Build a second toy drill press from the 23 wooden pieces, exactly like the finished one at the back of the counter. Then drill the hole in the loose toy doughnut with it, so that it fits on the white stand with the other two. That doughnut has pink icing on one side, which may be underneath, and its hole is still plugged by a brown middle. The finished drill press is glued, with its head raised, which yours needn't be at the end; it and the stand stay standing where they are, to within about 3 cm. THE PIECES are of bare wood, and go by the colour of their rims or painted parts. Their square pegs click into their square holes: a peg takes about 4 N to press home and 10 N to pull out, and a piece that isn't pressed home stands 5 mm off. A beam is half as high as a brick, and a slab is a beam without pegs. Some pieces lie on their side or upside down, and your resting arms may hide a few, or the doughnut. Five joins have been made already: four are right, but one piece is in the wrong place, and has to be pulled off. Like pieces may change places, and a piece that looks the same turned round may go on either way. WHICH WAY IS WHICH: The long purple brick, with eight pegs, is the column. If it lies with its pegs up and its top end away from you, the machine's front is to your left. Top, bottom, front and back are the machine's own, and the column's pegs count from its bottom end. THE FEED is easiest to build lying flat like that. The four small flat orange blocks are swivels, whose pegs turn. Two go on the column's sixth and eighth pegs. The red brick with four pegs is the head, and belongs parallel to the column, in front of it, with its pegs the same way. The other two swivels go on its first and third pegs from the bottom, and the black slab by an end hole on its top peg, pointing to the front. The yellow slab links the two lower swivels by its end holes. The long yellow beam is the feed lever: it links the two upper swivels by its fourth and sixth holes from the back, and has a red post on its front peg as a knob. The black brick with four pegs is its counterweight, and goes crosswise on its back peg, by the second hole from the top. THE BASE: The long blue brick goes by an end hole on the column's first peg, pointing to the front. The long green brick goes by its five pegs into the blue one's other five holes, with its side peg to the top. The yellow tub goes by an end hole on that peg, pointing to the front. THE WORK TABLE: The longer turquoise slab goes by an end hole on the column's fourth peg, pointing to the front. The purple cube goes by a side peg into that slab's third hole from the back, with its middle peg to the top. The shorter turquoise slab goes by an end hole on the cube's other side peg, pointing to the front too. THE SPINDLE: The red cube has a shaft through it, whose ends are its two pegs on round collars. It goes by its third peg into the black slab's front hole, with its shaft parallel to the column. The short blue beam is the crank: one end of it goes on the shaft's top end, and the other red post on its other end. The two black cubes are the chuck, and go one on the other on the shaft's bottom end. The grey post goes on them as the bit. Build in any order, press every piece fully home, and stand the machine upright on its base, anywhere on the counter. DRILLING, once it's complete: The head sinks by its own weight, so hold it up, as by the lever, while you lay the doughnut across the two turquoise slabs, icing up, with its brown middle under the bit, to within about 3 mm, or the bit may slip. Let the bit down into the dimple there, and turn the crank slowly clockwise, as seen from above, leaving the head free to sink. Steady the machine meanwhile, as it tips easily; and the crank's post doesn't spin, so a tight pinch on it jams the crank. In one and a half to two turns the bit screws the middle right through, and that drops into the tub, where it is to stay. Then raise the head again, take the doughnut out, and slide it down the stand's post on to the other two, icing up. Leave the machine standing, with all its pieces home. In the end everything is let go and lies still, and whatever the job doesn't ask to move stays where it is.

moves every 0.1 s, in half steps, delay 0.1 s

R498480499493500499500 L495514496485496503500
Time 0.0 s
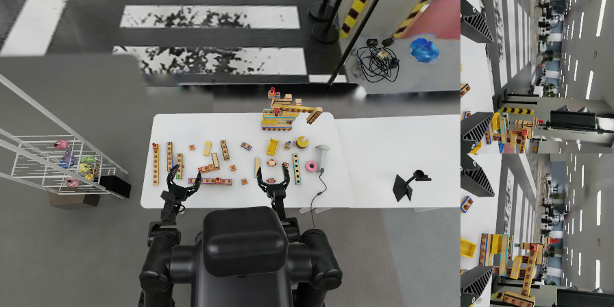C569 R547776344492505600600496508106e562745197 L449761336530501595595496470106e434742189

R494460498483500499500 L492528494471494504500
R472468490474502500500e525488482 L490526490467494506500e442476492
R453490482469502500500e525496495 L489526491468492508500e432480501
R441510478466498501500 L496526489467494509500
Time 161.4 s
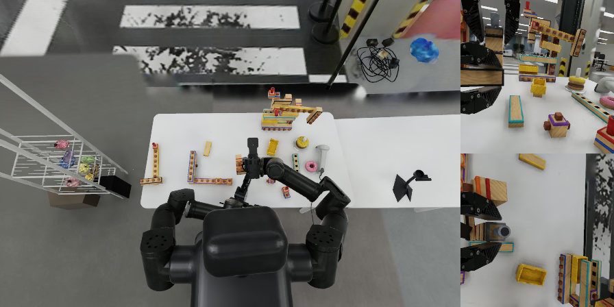C569 R523793352501587549600497503038e595731280 L524808341537523590504596474031e439741277

R504462483502502501500
R510466490
R530498511507508501530e525486495 L495502506494492495490
R543526533511512499530e525490492 L488502511487484487490
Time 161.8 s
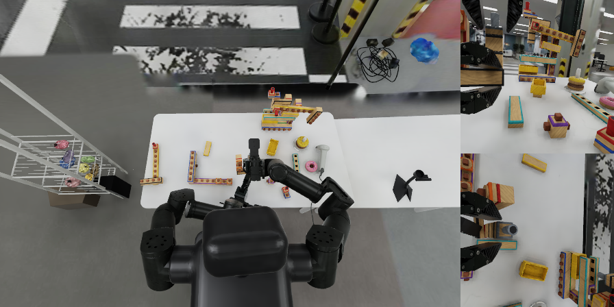C569 R525787349501587550600498501042e598730279 L524808341536523590505596473031e439741277

R544534528508510496523 L490500512487484487490
R546536529507510498510 L489498514490484487490e494514479
R553544533508512499500 L490496515490484487490e495516478
R553546530507514498500 L491498511489484486490
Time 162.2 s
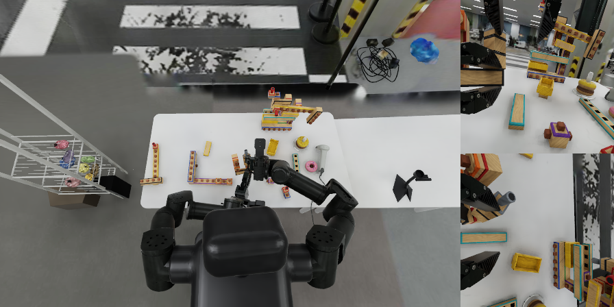C569 R532793356505583556600498494069e601729277 L521809343528529592516593466031e439742274

R547544531508512499500 L490500510487484484490
R546544535508512499500 L487502513487482484490
R548544529507512498500 L487500513489484486490
R546542532508512499500 L490498512489484486490
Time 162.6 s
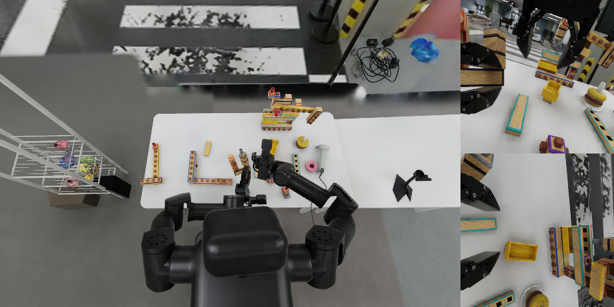C569 R542802363511579560599498486069e602731274 L519809345521535591530587460031e438744271

R545544534510512500500 L490498512489482486490
R544542531508512499500 L489500514489484486490
R544544531507512498500 L490500512487482484490
R542544537508514499500 L487500516485480483490
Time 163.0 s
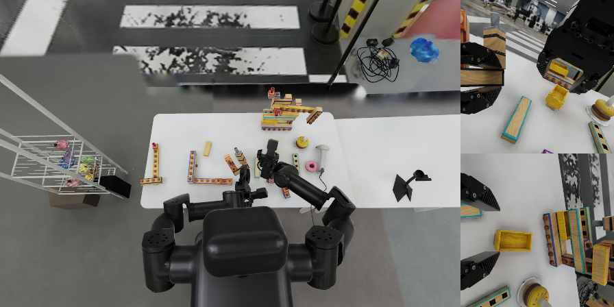C569 R551810370516575565597499478069e600733272 L517810348514541590543579457031e439745270

R531532525506510499500 L491498511490484487490
R521528522506508499500 L491498514489482486490
R517530530507508501500 L489502514482478480490
R514530524 L484498520482476478490
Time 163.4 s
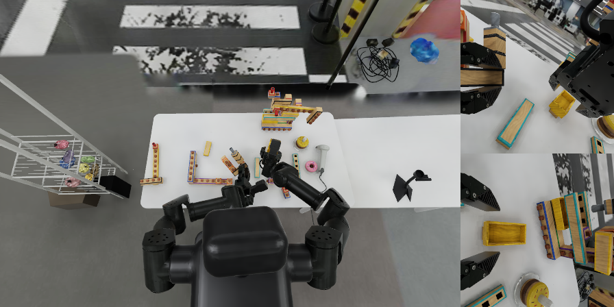C569 R557817376520571567596500471069e596735273 L515810350507549587557569456031e440746268

R512524520 L481498520484476479490
R507510513 L485500519482476480490
R504498508 L485500519481474479490
R502496504 L482502522482474480490
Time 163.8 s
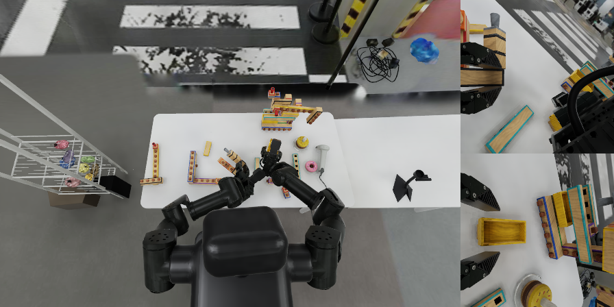C569 R558822379521571567595500470069e593737274 L511811354501560580573554459031e442747267

R499496504 L480502522482474480490
R499496504 L480504518481474479490
R500496503 L481504520484474479490
L482506519482474480490e505490517
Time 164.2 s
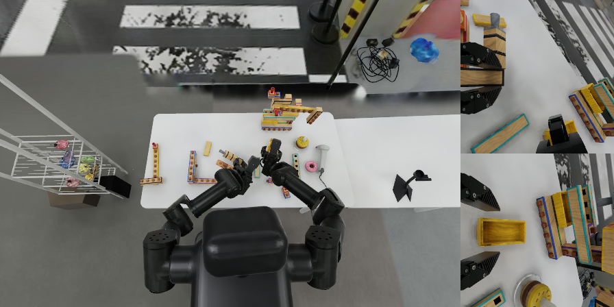C569 R558821379521571567595500470069e593737274 L508811357497570571587537467031e445747267

L480508518481474479490e501488524
L480504525484476482490
L480504525482476480490
L486510517481474479490
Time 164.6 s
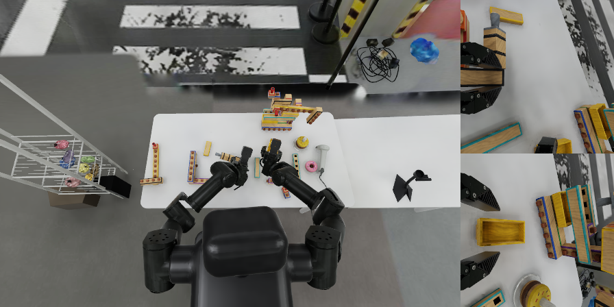C569 R558821379521571567595500470069e593737274 L504813360496580560596520479031e447746270

L485514516482474480490
L491520508484476482490e495486522
L495520506487480484490e488484524
L491514508491488492490
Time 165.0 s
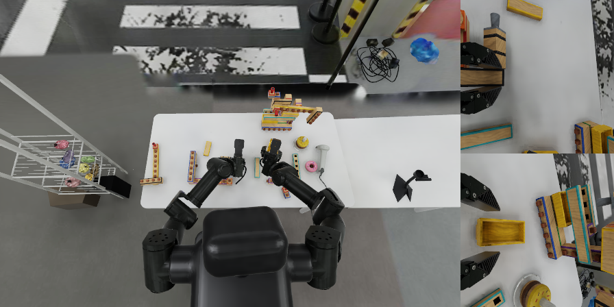C569 R558821379521571567595500470069e593737274 L503817362500587549600503495031e448744273

L496514502495494496490
L500512500
L504514498e490492510
L505518497e489490514
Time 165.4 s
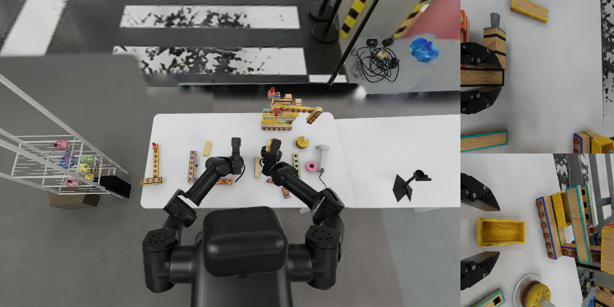C569 R558821379521571567595500470069e593737274 L502819363500589546600500500031e448743275

L497512500
L499506502
hold
hold
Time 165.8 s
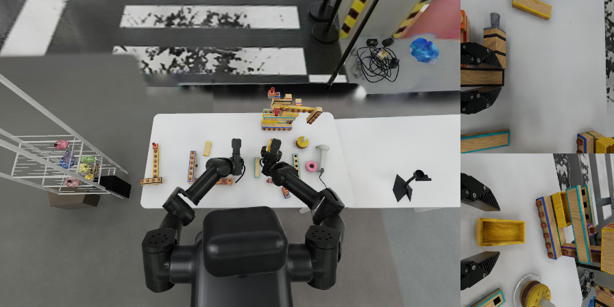C569 R558821379521571567595500470069e593737274 L502822363500589546600501499031e446742276

hold
hold
L503504500
L501508498502502501490
L501506498
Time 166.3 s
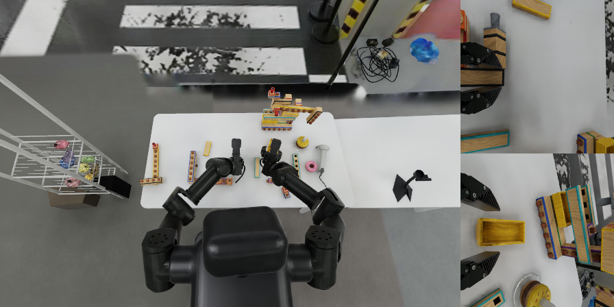C569 R558821379521571567595500470069e593737274 L502822363500589547600501499031e446741276

L503506497
L503506497e488490511
L501506496e486488514
L494504498500502503514
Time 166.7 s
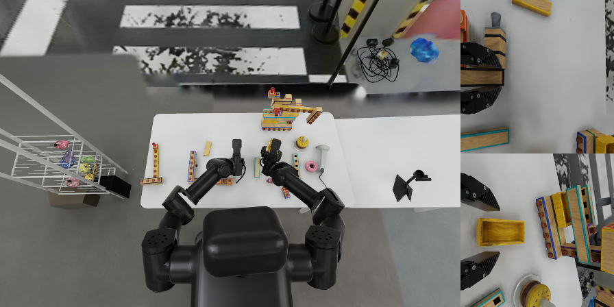C569 R558821379521571567595500470069e593737274 L503822363501588547600500499031e446741277

L494504498500500503514
L496502499499500502511
L498502499499500502506
hold
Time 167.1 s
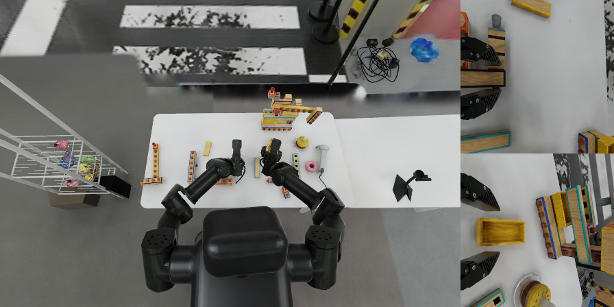C569 R558821379521571567595500470069e593737274 L502823363500588547600501498041e445740278

hold
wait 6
L502500504
L505502507500500497500
L503500505
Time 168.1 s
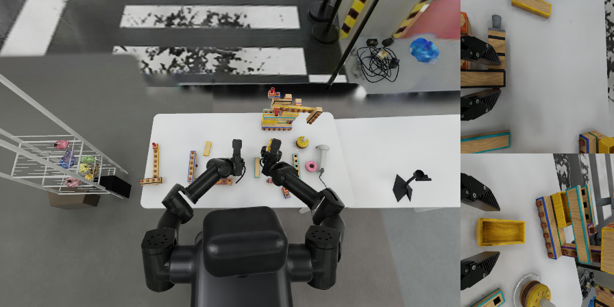C569 R558821379521571567595500470069e593737274 L502823363499588547600502498043e445740278

hold
L500498503501500498460
L502498501501500498460
L499500502500500500466
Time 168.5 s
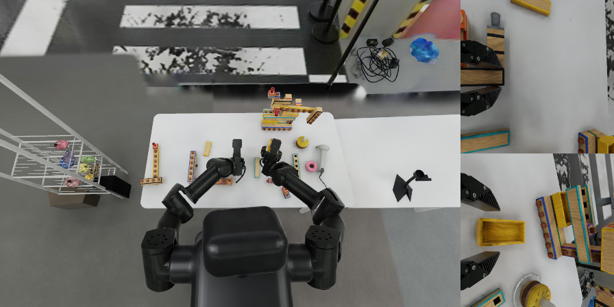C569 R558821379521571567595500470069e593737274 L503823363500588547600501498033e445740279

L499500502500500500470
L500500500500500500470
L500500500500500500470
L500498500
L500494500
L498496496
L495498493e481494508
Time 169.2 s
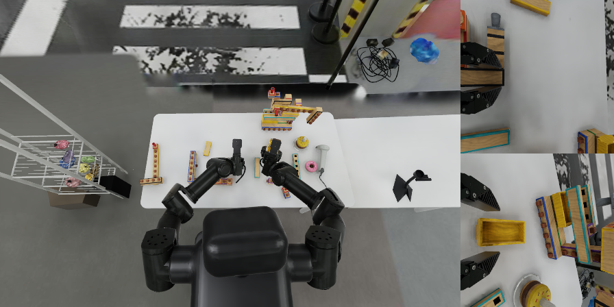C569 R558821379521571567595500470069e593737274 L503823363501588547600500498031e445740279

L495502493e484492507
L495498503
L499500502
L499502502
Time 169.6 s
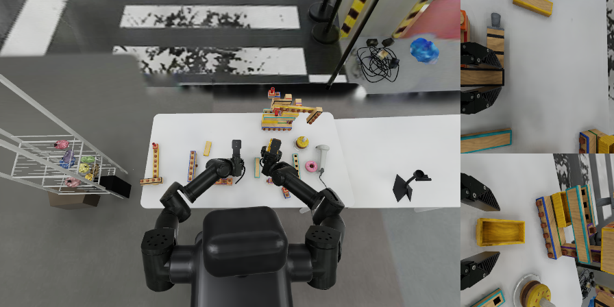C569 R558821379521571567595500470069e593737274 L503823362501589546600500498031e443739279

L499502502500500500514
L499500502500500500514
L499500502500500500511
L500500500500500500506
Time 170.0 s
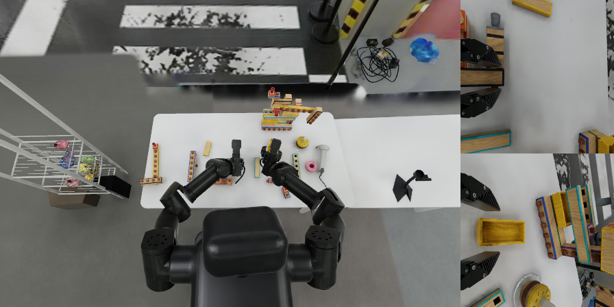C569 R558821379521571567595500470069e593737274 L502823362501588547600500498039e443739280

hold
hold
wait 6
L488486498
L478474495503502500500
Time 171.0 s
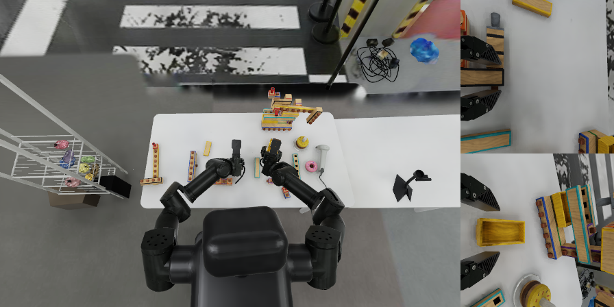C569 R558821379521571567595500470069e593737274 L502823362501588547600500498043e442739279

L455480507506504499506
L439494518506506499506
L435498522504506501505
L436496525504504501500
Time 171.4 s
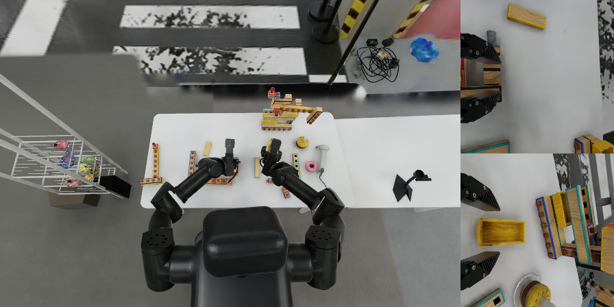C569 R558821379521571567595500470069e593737274 L493820364502587549600500495047e433738278

L436494528506504499500
L429496527506506499500
L432496527506506499500
L432498527506504499500
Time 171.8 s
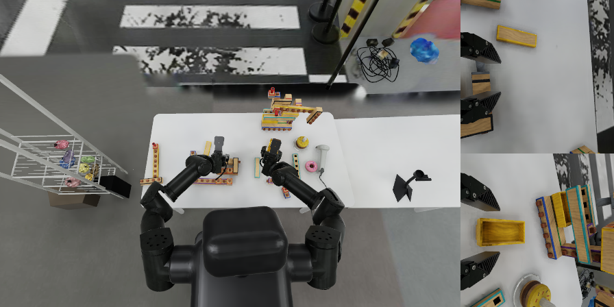C569 R558821379521571567595500470069e593737274 L479820370505585552600500491049e424735278

L433500525506506499500
L433504528506506499500
L439504528504504501500
L448504522504502501500
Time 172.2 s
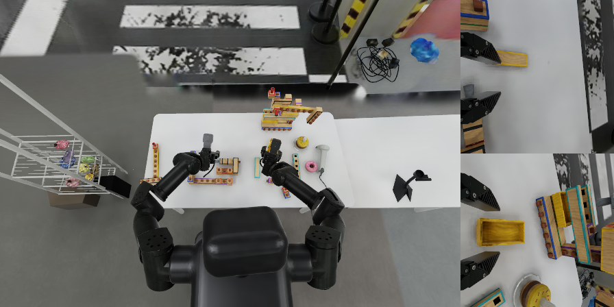C569 R558821379521571567595500470069e593737274 L466820375508583555599499487049e417732277

L467504515
L477512512502502501500
L485514516
L486514517503502500500
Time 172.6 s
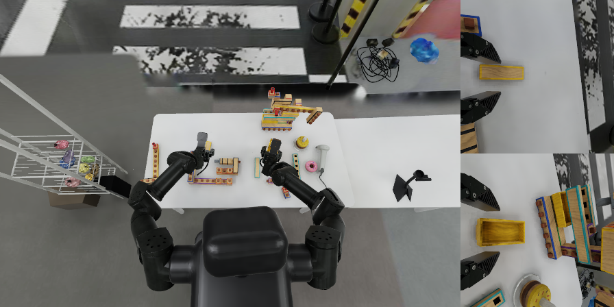C569 R558821379521571567595500470069e593737274 L459821379508582557599500485049e415731277

L491512514
L495510506
L501508506
L505508509
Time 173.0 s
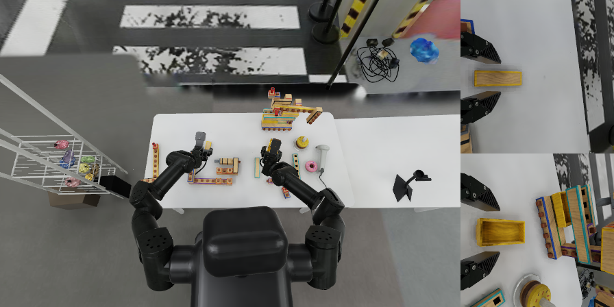C569 R558821379521571567595500470069e593737274 L457824381509581558599500484049e416731279

L504512508
L504512508
L503508505
L503504503
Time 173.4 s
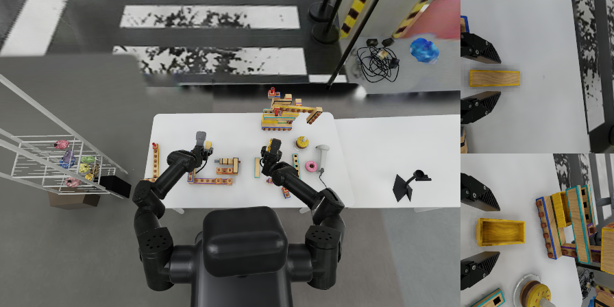C569 R558821379521571567595500470069e593737274 L458826383509581558599500484049e418731280

hold
hold
L504500501
L504500501
hold
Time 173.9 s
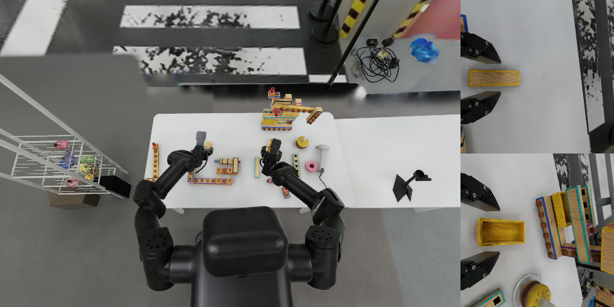C569 R558821379521571567595500470069e593737274 L458826383509581558599500484049e419731280

hold
hold
L501508506
L503516513
L501520514
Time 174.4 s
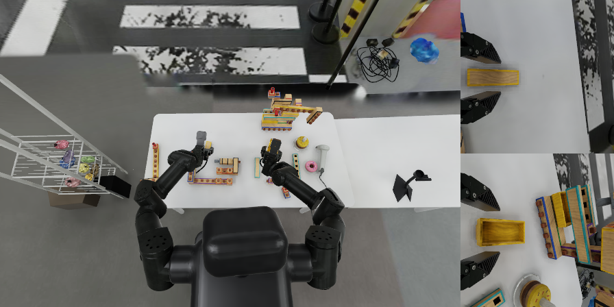C569 R558821379521571567595500470069e593737274 L458827384509581558599500484049e421731281

L501522514
L498516512
L499510507
L497504503500500500460
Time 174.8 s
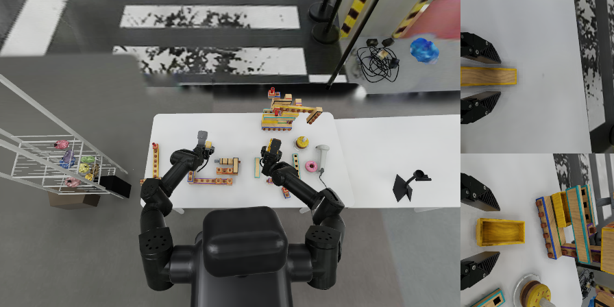C569 R558821379521571567595500470069e593737274 L459831386509581558599500484049e425731283

L500502500500500500460
L497502500500500500460
L498502499500500500471
L498502499500500500471
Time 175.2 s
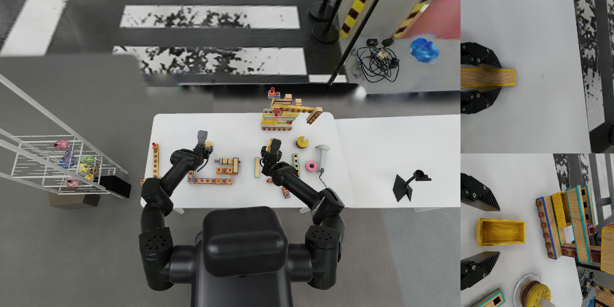C569 R558821379521571567595500470069e593737274 L459831387510581558599500484030e426731283

L498502499500500500471
L501482496
L502464491
L513458472500498500490
L522462451500496500490
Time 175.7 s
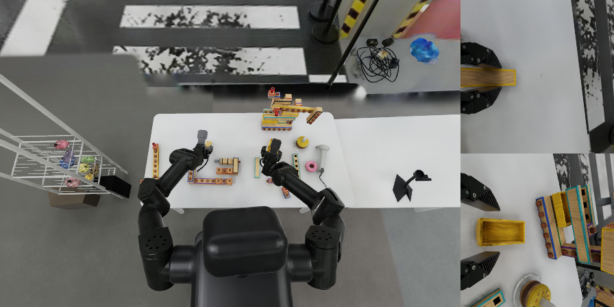C569 R558821379521571567595500470069e593737274 L459826385509581558599501485030e422731282

L528476450
L526476449501498498490
L523472444501494498490
L528474440
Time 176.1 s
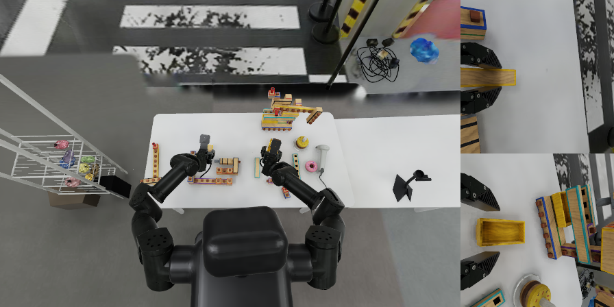C569 R558821379521571567595500470069e593737274 L463821375507581558599501487030e415733275

L528474443501498498490
L527472442501496498490e487520459
L528474443501496498490e492522460
L527476442498496499490
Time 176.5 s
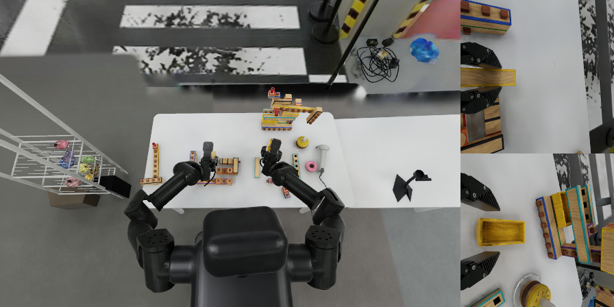C569 R558821379521571567595500470069e593737274 L469816363505581559600501490030e411736267

L525474438498496499490
L525474443501496498490
L524480445
L522486451500496500490
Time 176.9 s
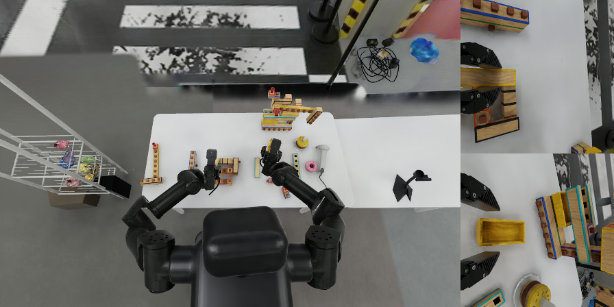C569 R558821379521571567595500470069e593737274 L474811351504581559600501493031e409738261

L517488457
L514492470
L512506479
L504516485500498500490
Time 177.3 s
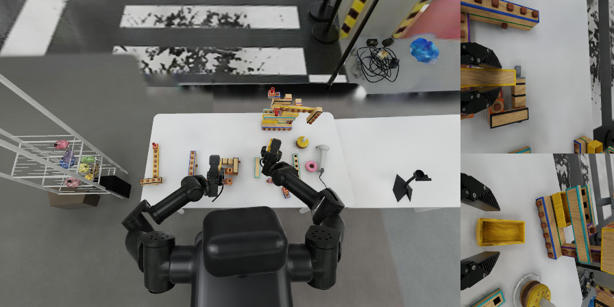C569 R558821379521571567595500470069e593737274 L477809344503580559600501495031e409740257

L505518484
L506514487
L503514493
L501516496e509510489
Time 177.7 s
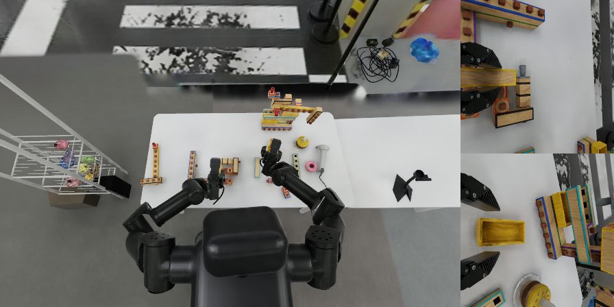C569 R558821379521571567595500470069e593737274 L478812341502580559600501495031e409741255

L501516498e509510489
L498516499
L499508502
hold
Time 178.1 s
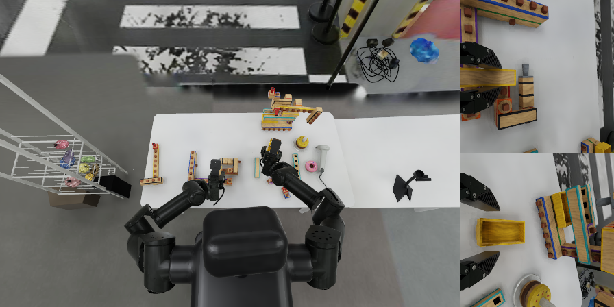C569 R558821379521571567595500470069e593737274 L478815341502581559600501495031e410742254

hold
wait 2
L500500500501496498490
L498502499501492498490
L498506496
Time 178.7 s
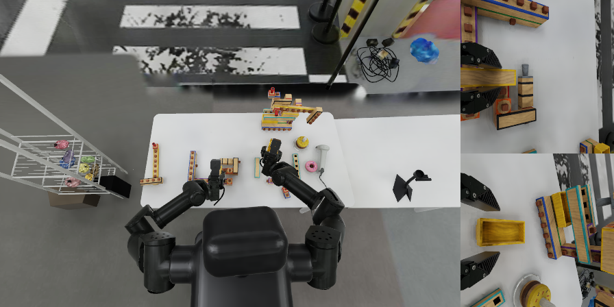C569 R558821379521571567595500470069e593737274 L478815341502580560600500497031e411743254

L498506499
L497504500
L499502502
L502502501
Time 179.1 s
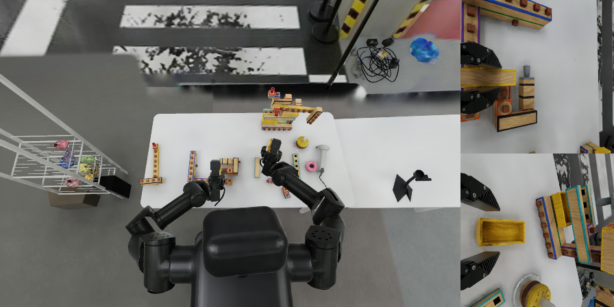C569 R558821379521571567595500470069e593737274 L478816340500580559600500499031e411743253

L502504501
hold
L500504500
hold
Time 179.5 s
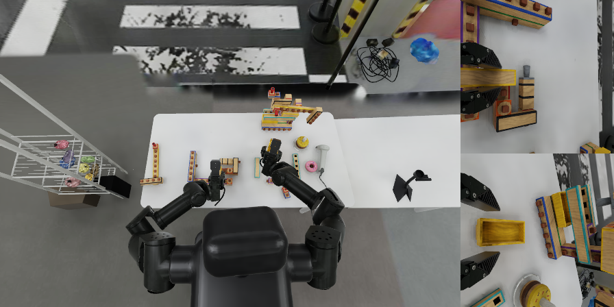C569 R558821379521571567595500470069e593737274 L478816341501580560600500499031e412743253

L500504500
L502506501
L500506500
hold
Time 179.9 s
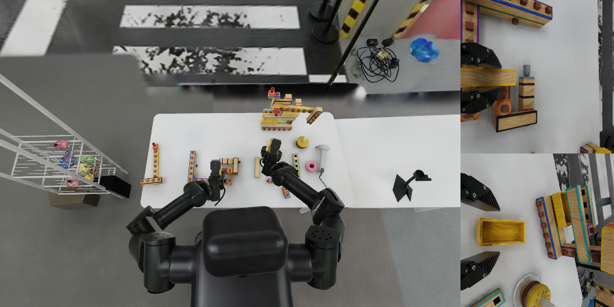C569 R558821379521571567595500470069e593737274 L478817341501580559600500499031e412744253

hold
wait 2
L498506499
L498512496
L498510496
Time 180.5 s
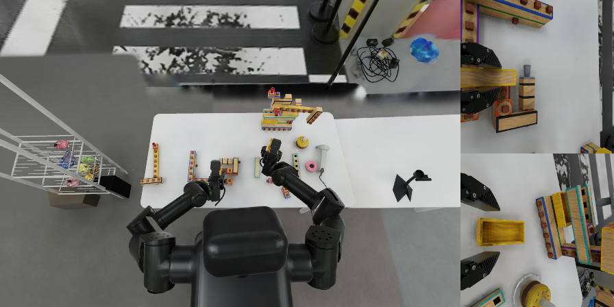C569 R558821379521571567595500470069e593737274 L478818341501580560600500499031e412744253

L497512495496500502490
L498516493
L496516492
L495516491
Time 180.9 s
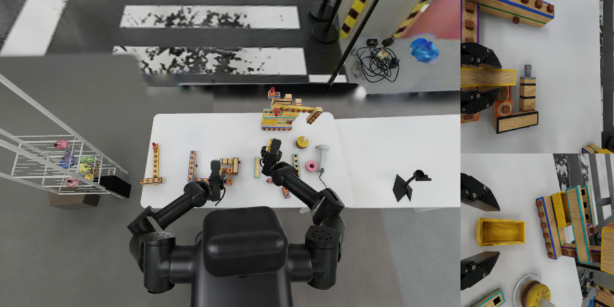C569 R558821379521571567595500470069e593737274 L478819341500580559600500499031e412744253

L496514489
L494516488
L500500500500500500490
hold
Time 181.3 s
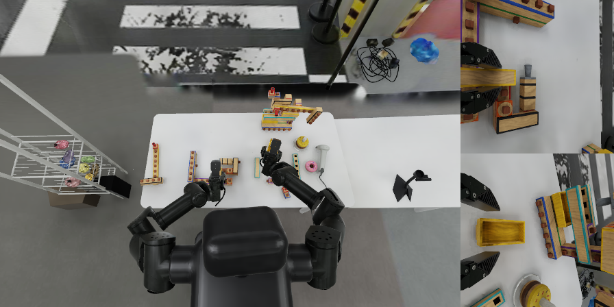C569 R558821379521571567595500470069e593737274 L478819341500580560600500499031e413744253

hold
L498504499
L498504499
L498502499
L498502499
L498504499
L498504499
L498502499500500500514
L498502499500500500514
L500502497500500500511
L500502497500500500505
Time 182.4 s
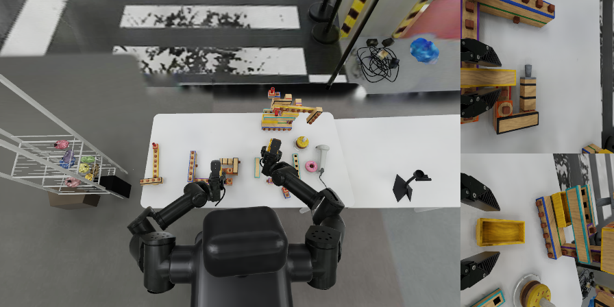C569 R558821379521571567595500470069e593737274 L478819341500580560600500499040e413744253

hold
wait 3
R506514515500500497500
R510530529
R511532527
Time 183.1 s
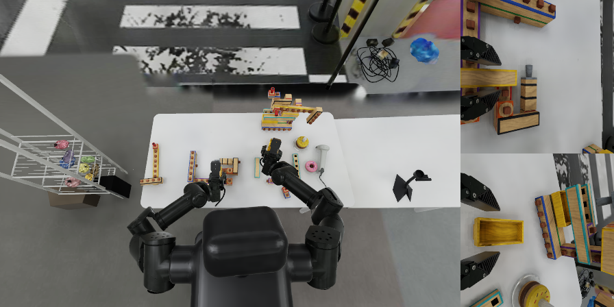C569 R559823381521571567595500470069e591737275 L478820341500580560600500499042e412744253

R511526522
R509522520
R508522522
R507516516
